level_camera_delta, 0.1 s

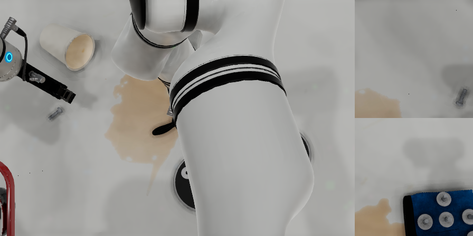R -79 819 419, 8 97 21, 93 0 -37, 3. L -319 801 451, 21 97 14, -82 10 56, 20. Camera 871, -14 89 43, 99 15 0

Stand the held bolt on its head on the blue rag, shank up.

R500505501500500500497 L499504506502509507499
